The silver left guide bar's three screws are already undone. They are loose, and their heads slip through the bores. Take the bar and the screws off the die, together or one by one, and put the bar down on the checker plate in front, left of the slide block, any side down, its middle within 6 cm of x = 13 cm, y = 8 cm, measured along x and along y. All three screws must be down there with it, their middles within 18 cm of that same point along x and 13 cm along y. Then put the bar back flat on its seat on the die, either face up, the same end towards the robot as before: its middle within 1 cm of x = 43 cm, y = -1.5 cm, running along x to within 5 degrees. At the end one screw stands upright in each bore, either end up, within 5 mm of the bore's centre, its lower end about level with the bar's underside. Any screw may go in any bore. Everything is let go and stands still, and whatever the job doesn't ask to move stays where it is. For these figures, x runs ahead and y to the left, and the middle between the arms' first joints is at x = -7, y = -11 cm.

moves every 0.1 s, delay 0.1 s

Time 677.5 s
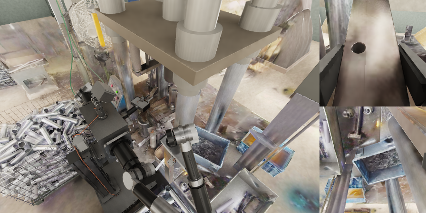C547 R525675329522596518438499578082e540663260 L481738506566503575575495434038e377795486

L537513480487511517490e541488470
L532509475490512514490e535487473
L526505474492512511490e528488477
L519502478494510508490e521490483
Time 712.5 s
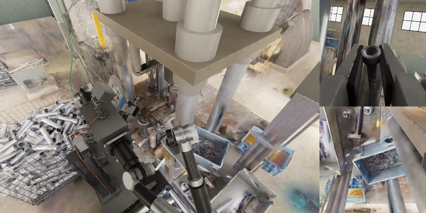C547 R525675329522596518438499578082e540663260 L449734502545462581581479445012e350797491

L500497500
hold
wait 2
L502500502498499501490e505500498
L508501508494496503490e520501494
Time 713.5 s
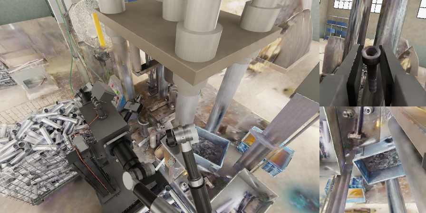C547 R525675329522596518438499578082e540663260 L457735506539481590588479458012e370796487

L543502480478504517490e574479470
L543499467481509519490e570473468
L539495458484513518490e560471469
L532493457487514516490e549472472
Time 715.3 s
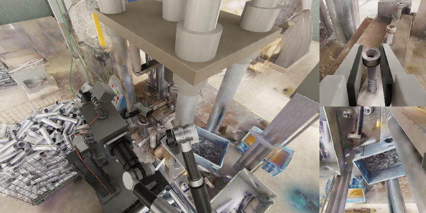C547 R525675329522596518438499578082e540663260 L482742484553538576582500443012e407784469

hold
L500507500e495503502
L500519500e485509505
L499522500e483510506
L499513500e491506503
L500503500
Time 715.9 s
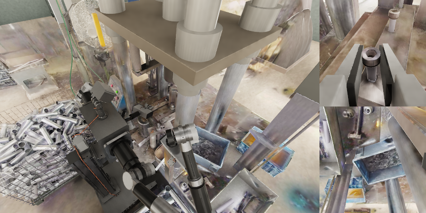C547 R525675329522596518438499578082e540663260 L482748484553538576582499443012e403786470

hold
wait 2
L500500500500500500522
L500500500500500500522
L500500500500500500512
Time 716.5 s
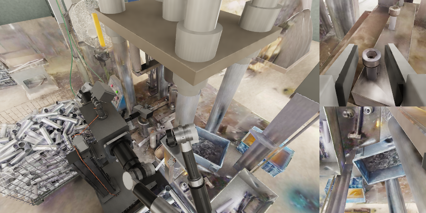C547 R525675329522596518438499578082e540663260 L482749484553538576582499443027e403786470

hold
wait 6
L499485499e510494497
L496459497e529482488
L495453495e532478486
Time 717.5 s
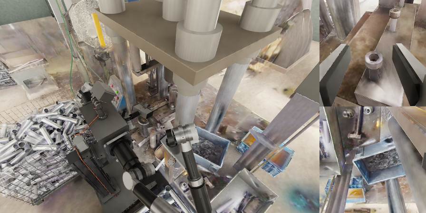C547 R525675329522596518438499578082e540663260 L481745484552538576582501443033e405785469

L498475496e516488493
L500494499
hold
hold
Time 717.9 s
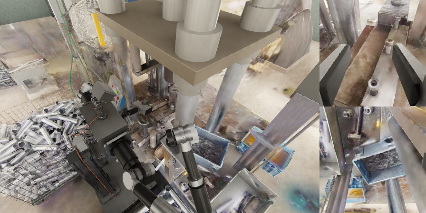C547 R525675329522596518438499578082e540663260 L480735483553538576582500443033e412780466

hold
hold
hold
hold
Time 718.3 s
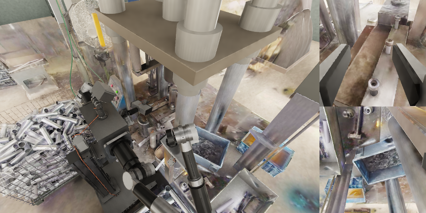C547 R525675329522596518438499578082e540663260 L480735483553538576582500443033e412780466

hold
hold
hold
hold
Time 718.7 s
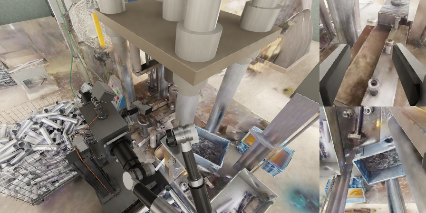C547 R525675329522596518438499578082e540663260 L480735483553538576582500443033e412780466

hold
hold
hold
hold
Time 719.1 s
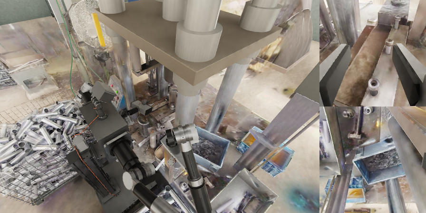C547 R525675329522596518438499578082e540663260 L480735483553538576582500443033e412780466

done
